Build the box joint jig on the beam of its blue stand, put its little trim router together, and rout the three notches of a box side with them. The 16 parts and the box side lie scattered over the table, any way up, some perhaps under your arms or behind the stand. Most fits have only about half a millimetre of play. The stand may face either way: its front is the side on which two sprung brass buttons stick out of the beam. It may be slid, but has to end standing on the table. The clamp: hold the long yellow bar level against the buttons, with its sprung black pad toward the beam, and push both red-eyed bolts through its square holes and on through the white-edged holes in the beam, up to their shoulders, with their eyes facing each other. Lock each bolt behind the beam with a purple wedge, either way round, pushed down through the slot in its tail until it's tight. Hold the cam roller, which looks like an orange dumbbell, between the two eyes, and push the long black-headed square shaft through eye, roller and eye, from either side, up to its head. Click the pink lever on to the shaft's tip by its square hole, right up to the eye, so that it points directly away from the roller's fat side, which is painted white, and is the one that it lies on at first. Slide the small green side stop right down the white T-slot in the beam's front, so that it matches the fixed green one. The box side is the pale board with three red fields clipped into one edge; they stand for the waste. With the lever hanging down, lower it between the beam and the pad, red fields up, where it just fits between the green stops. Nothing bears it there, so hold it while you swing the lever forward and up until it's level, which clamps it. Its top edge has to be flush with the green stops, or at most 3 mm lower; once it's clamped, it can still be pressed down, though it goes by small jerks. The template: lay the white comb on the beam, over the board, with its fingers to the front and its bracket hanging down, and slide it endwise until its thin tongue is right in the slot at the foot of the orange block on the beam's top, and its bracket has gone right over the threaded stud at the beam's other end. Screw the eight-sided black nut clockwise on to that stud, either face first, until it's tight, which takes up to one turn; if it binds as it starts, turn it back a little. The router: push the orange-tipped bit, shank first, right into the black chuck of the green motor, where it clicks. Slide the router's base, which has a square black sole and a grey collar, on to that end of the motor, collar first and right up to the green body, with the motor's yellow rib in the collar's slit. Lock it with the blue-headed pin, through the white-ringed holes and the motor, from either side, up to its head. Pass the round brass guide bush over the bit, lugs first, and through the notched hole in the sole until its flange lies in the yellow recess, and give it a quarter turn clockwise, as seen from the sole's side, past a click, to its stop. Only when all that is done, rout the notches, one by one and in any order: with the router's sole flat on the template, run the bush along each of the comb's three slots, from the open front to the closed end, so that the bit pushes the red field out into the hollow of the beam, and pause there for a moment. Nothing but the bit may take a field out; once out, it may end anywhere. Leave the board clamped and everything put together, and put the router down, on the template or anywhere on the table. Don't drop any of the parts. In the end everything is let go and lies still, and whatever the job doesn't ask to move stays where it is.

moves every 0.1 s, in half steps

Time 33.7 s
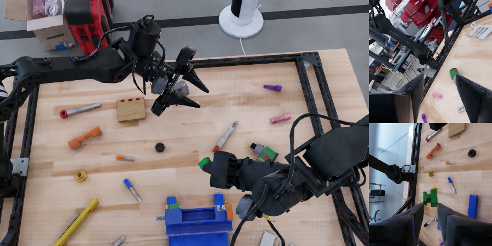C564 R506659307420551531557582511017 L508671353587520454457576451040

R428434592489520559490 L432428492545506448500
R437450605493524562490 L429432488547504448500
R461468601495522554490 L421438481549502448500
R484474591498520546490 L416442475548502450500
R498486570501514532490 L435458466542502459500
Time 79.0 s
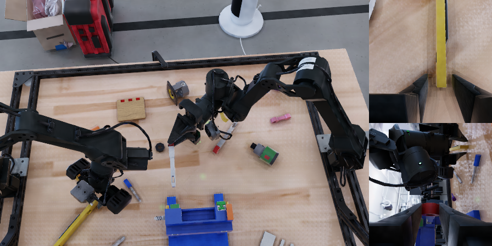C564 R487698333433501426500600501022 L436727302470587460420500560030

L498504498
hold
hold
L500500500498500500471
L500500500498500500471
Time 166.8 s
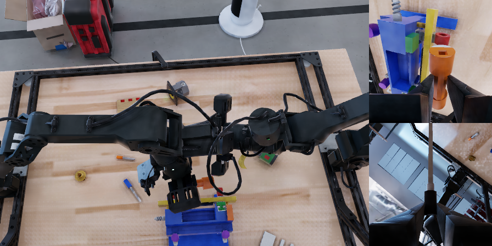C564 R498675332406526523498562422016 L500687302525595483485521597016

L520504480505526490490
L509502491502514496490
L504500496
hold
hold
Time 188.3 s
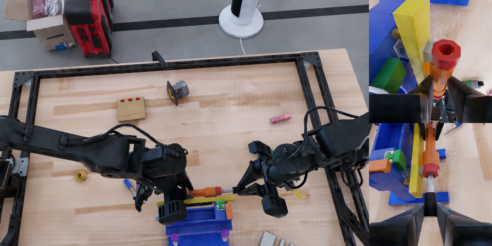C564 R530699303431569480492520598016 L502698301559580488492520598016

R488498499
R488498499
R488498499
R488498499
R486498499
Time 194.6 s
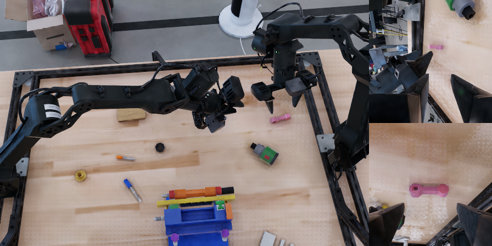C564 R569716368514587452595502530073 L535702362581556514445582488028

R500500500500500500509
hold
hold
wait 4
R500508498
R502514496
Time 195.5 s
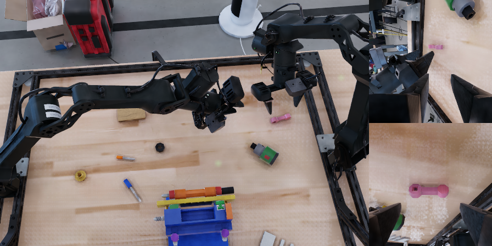C564 R569717368513587452595502530078 L535702362581557514445582488028

R503522492
R501530490500502500500
R503532490
R503532490
R503526492
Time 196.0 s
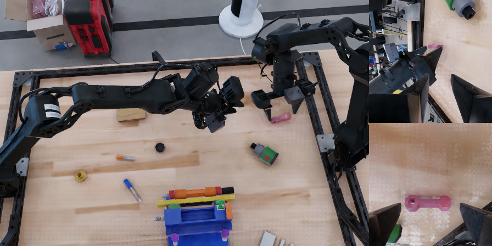C564 R570724366513587452596502529078 L535702362581557514445582488028

R501520494
R500510496
R500504496
hold
hold
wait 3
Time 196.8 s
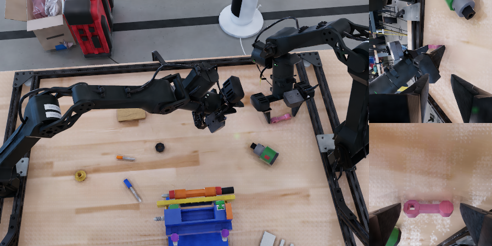C564 R570726365513587452596502529078 L535702362581557514445582488028

R500500500500500500460
R500500502502500500460
R500500500502500500460
R500500500500500500460
R502500500500500500460
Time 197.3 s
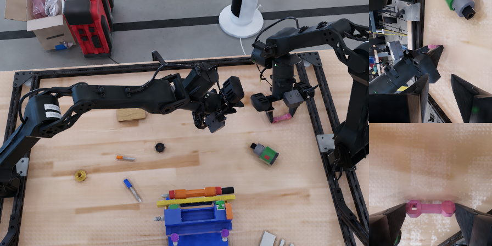C564 R570726365513587453596502529062 L535702362581557514445582488028

R500500500500500500460
hold
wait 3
L489490493494492503513
L477480484488484505513
R500482502 L458464474481470506508
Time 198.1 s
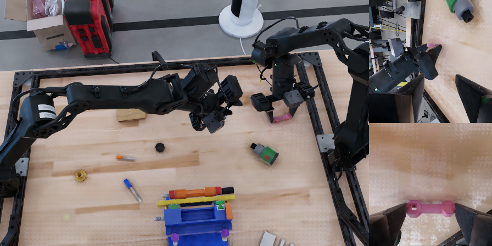C564 R570726365513587453596502529062 L532699360578559517444580479039

R500464502 L443454465477462508500
R484448503502512500490 L417444459473450508500
R469440505506524499490 L397438459471442506500
R435454513508548497490 L383440458474442502500
R410474517508566497490 L379444464480442500500
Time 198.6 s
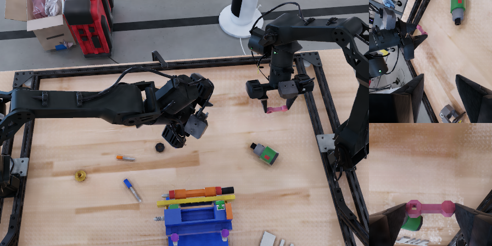C564 R561714367504589455600499507062 L508685350563569537459569440040

R397482513504574498490 L376450470484444499500
R397480509498576498490 L374450473488446495500
R395474503490574497490 L391464487493454493500
R392468499486572499490 L408478496497460492500
R390462491478570500490 L459504513498476496500
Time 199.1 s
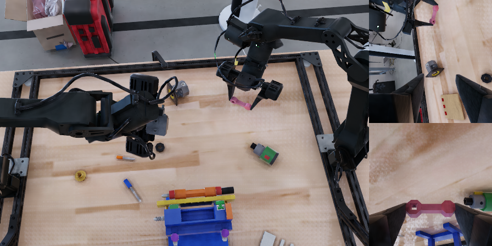C564 R537709369480588458587495450062 L483675347548569554488566426040

R391458487474570502490 L500522522500492498500
R394452477466566499490 L513518515
R396448471460562497490 L504506504
R399440465454556496490
R405438458448554494490
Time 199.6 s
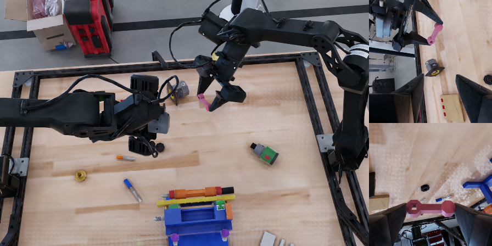C564 R510698363457576452546473415062 L483678349547569555491566425040

R410432452445548491490
R414428445441542487490
R434436448445532485490
R448444451453524486490
R465458465465516489490
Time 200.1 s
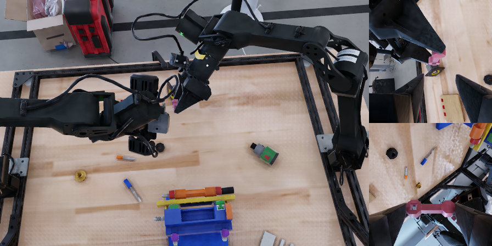C564 R490681351444556439509431428062 L483678349547569555491566425040

R474468472473510492490
R487486487486506495490
R494496498
hold
hold
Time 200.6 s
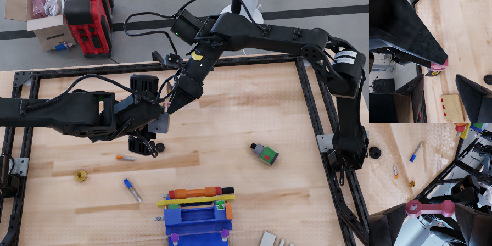C564 R487679348443552436504425434062 L483678349547569555492566425040

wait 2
L504504504
L505504508
L511510513
L513516515502502502500
L515520515
L513520515
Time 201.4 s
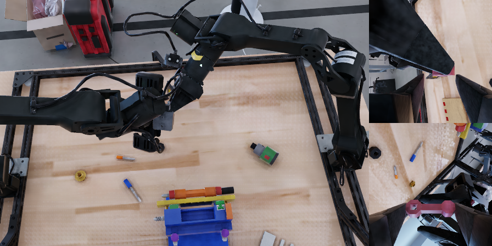C564 R487679348443552436504425434062 L486681352547569555491566426040

L511516513
L507510509
L504508504
L502504502
hold
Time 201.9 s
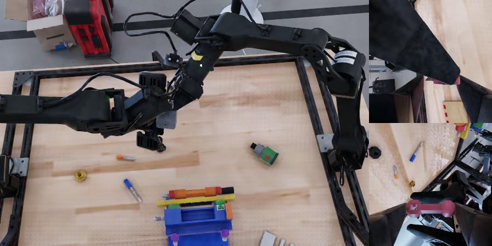C564 R487679348443552436504425434062 L487683354547569555491566426040

hold
hold
L500502498500500500460
L500500498500500500460
L500500502500500500474
L500498502500500500482
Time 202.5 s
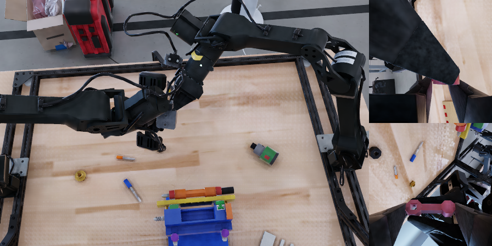C564 R487679348443552436504425434062 L487683354547569555491566426020

L500500498500500500482
L502498498500500498482
hold
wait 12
R500500498500500500514
R502500500500500500512
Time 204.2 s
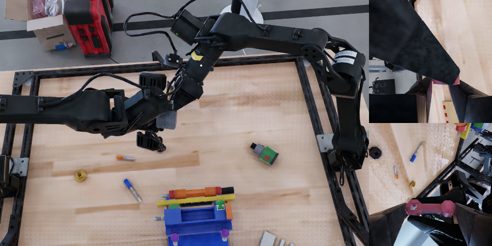C564 R487679348443552437504425434067 L487683354547569555491566426019

R500500500500500500510
hold
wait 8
R511492511
R520484524
R543482512498496496500
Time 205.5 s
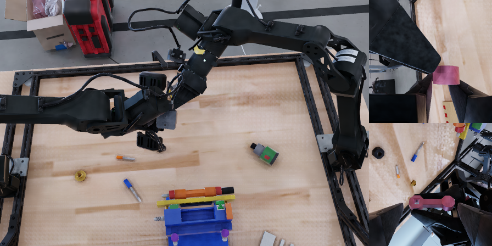C564 R489677351443552437504425434073 L487683354547569555491566426019

R561486491497490494500
R577506446493482487500 L499506484490500497490
R584528413491478483500 L501514470483500493490
R583540395490476481500 L501524446469502487490
R579544396489476483500 L500532430461502485490
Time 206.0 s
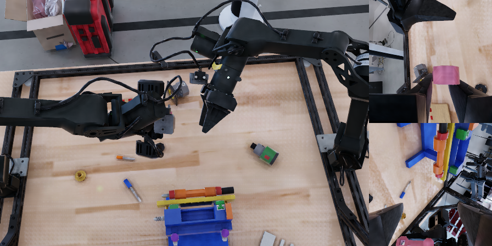C564 R510681333461553425505420441073 L487687347551573545494555416019

R573550398489476483500 L492538407445500483490
R569556397491476483500 L487542387435498484490
R556552410493482487500 L476538380431496490490
R544546425495486490500 L470534379430496494490
R521536446499492494500 L462528382430496500490
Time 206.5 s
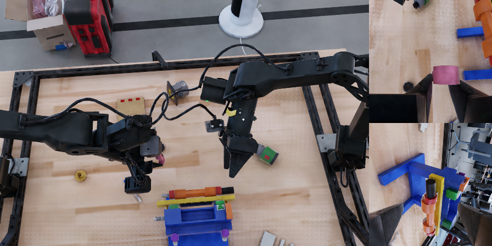C564 R524693311481552417505416446073 L481696319557582503502502400019

R504528456 L458526382429496506490
R496512476 L464516401441496509490
R499504494 L473512419451494512490
L502506456471496508490
L527502486490498503490
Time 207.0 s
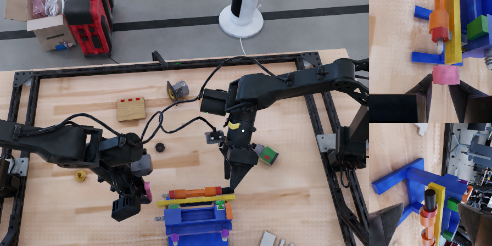C564 R524695307481552417505416446073 L476699299552580471508462408019

L524498500
L508498503
L502500502
L502502500
hold
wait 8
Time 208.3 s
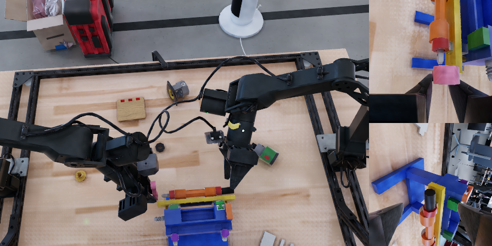C564 R524695307481552417505416446073 L478699299552581472508463408020

R500504496498500498460
R499506494498500498460
R497508488500500500463
R496510482500500500482
R496512480500500500493
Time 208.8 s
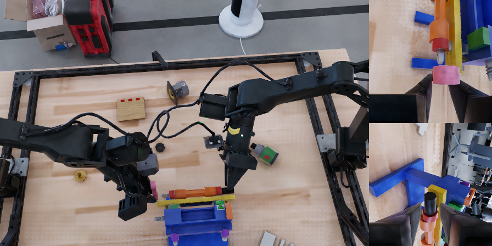C564 R523697304481552417505416447024 L478699299552581472508463408020

R496512482
R497512486
R497506488
R499504494
hold
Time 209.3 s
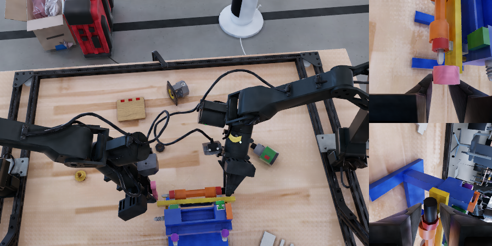C564 R522699301481552417505416446024 L478699299552581472508463408020

hold
hold
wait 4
R500500500500500500476
R500500500500500500476
R500500500500500500484
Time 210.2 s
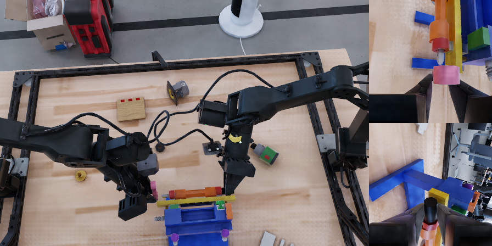C564 R522699301481552417504416446016 L478699299552581472508463408020

R500500500500500500484
R500500500500500500484
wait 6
R498498500480500498490
R496496498460500497490
R498498500470500497490
R498498500490500499490
hold
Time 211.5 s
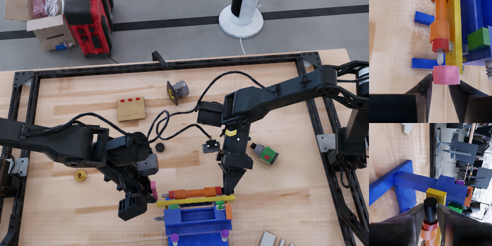C564 R522698301482537409503408462016 L478699299552581472508463408020

hold
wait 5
L500502500508500501490
L498504500518500500490
L504504500514500499490
L508500501
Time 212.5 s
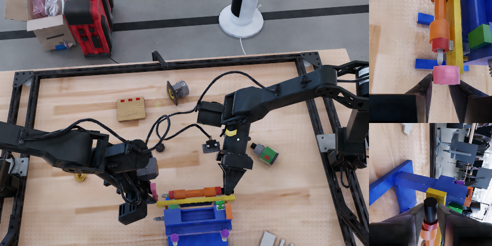C564 R522698301482537409503408462016 L478700299552582479508470405020

L508500501
L508500501
L506502501
L508500501
L508500501
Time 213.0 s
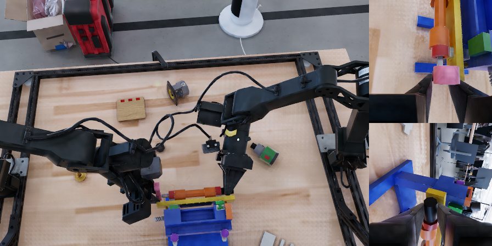C564 R522698301482537409503408462016 L480699300553582478508470405020

L506500501
L506500501
L506500501
L506500501
L506500502
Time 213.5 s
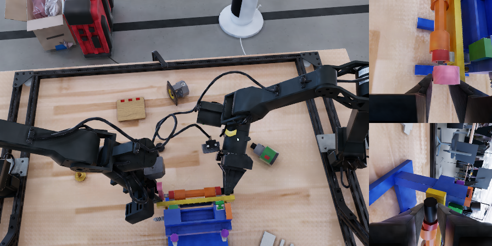C564 R522698301482537409503408462016 L482700300552582478508470405020

L508500501
L512500501
L512498501
L510500501
L512500501
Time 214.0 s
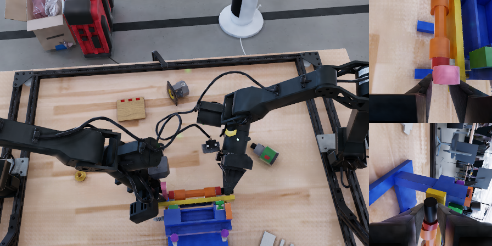C564 R522698301482537409503408462016 L484700300552582478508470405020

L512500501
L512500501
L512498501
L510500501
L508500501
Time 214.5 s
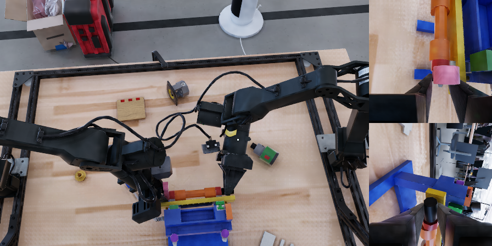C564 R522698301482537409502408462016 L485700300551583478508470405020

L508498503
L506500501
L506500501
L506500501
L506498501
L506498501
L508500503
L508498501
L506498501
L506498501
L508498501
L506498502
L506500501
L500500500
L492500499
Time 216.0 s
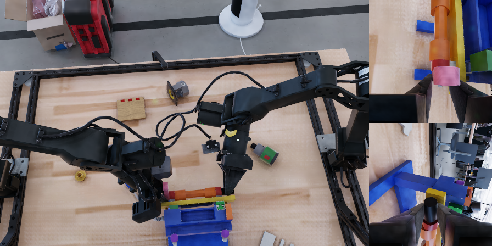C564 R522698301482537409502408462016 L485700300551583478508470405020

L496500502
hold
hold
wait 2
R500500500500500500514
R500500500500500500511
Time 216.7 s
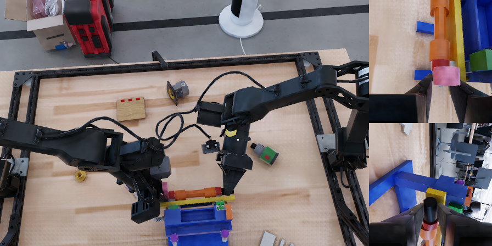C564 R522698301482537409502408462017 L485700300552582478507470405020

R500500500500500500509
hold
hold
hold
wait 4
R501498510
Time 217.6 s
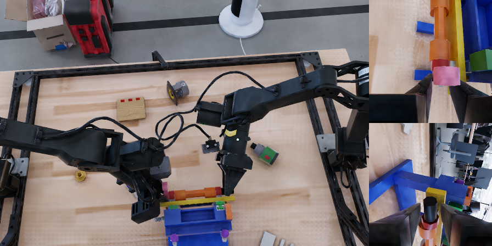C564 R522698301482537409503408462026 L485700300552582478507470405020

R502494520
R505488535
R508482543
R507484539
R508486527
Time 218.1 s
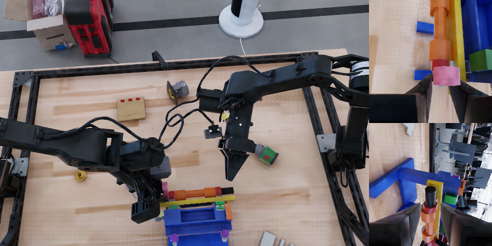C564 R523695309482537409503407462026 L485700300552582478507470405020

R503492512
R500498504
hold
hold
hold
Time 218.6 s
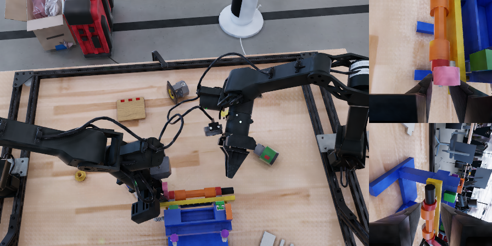C564 R524694310482537409503407462026 L485700300552582478507470405020

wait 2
L500500498488500499507
L500502498476500498500
L500502496456500496500
L500500496444502495500
L500498496450502496500
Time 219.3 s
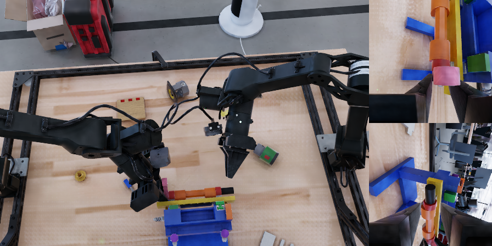C564 R523694310482537409503407462026 L485700299554572457507445417020

L498500498462502497500
L498502498482500498500
L500502498494500499500
hold
hold
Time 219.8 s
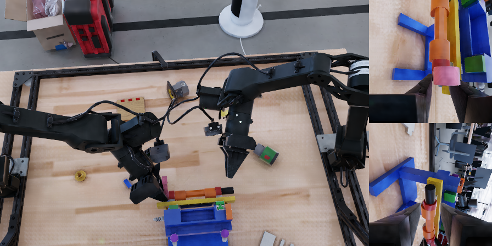C564 R523694310482537409503407462026 L485699299555564446506432427020

hold
L500502500500500502514
L500500500500500500512
L500500500500500500508
hold
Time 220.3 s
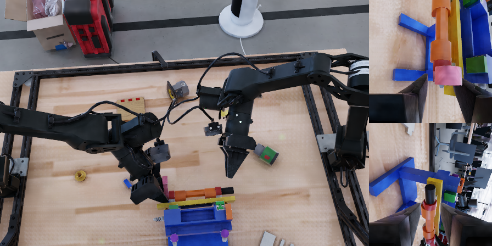C564 R523694310482537409503407462026 L485700299555564446507433426031

hold
hold
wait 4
L496494506
L489488513
L480476520
